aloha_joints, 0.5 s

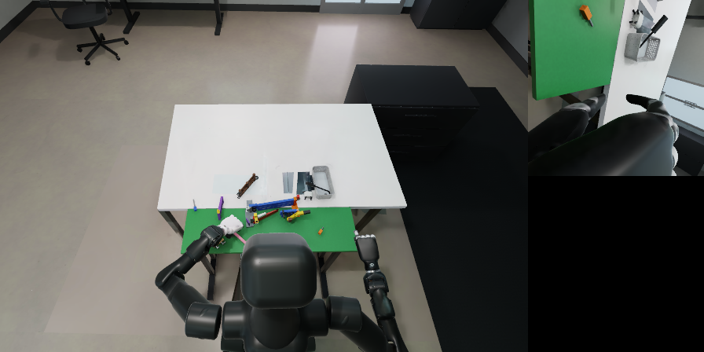R joints 24 -42 -16 -38 -57 5 -1, 314 -376 171, 80 2 -60, 59 16 79, 24, tips 2 91 166, 2 135 185, -10 96 122, -27 101 119, -48 106 117. L joints -32 39 -35 -18 44 3 -52, 405 146 21, 0 0 -100, 71 -71 0, 27, tips -4 101 164, -3 148 172, 7 110 114, 24 113 115, 42 111 114. Camera -88 40 1249, 56 -3 -83, -4 -100 1
[-0.562, 0.685, -0.612, -0.308, 0.776, 0.057, -0.902, 0.28, -0.004, 0.101, 0.164, -0.003, 0.148, 0.172, 0.007, 0.110, 0.114, 0.024, 0.113, 0.115, 0.042, 0.111, 0.114, 0.427, -0.732, -0.278, -0.670, -0.999, 0.079, -0.018, 0.26, 0.002, 0.091, 0.166, 0.002, 0.135, 0.185, -0.010, 0.096, 0.122, -0.027, 0.101, 0.119, -0.048, 0.106, 0.117]

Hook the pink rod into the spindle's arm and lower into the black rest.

[-0.553, 0.688, -0.644, -0.279, 0.787, 0.055, -0.864, 0.25, -0.004, 0.101, 0.164, -0.003, 0.149, 0.172, 0.007, 0.110, 0.114, 0.024, 0.113, 0.115, 0.042, 0.111, 0.114, 0.427, -0.732, -0.278, -0.670, -0.999, 0.079, -0.018, 0.32, 0.002, 0.091, 0.166, 0.002, 0.134, 0.185, -0.010, 0.096, 0.122, -0.027, 0.101, 0.119, -0.048, 0.106, 0.117]
